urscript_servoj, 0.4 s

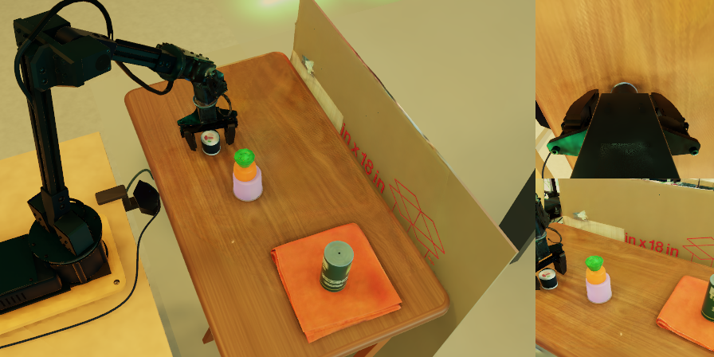R joints 26 10 30 -2 49 -52, 259 126 25, 1 0 -100, 98 -18 1, 51. Camera 87 -500 746, 25 56 -79, 91 -40 0
servoj([0.4581, 0.1756, 0.5221, -0.0295, 0.8524, -0.9126])
rq_move(3)

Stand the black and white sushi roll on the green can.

servoj([0.4581, 0.1857, 0.5295, -0.0298, 0.8399, -0.9125])
rq_move(148)
